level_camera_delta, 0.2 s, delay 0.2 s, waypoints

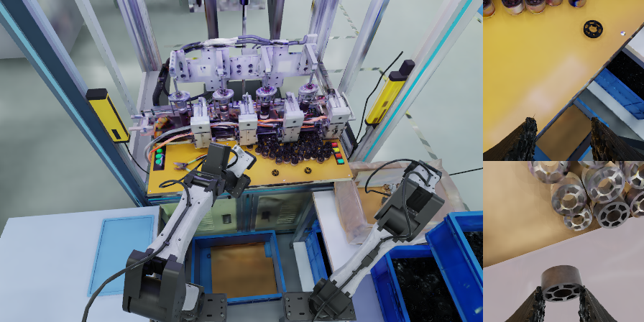R 533 921 360, -4 94 -33, 93 -9 -36, 25. L 8 736 437, 48 74 47, 75 -6 -66, 39. Camera 1015, 0 82 57, 100 0 0

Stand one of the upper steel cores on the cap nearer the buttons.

R444384538527419496493 L432442461531524475499
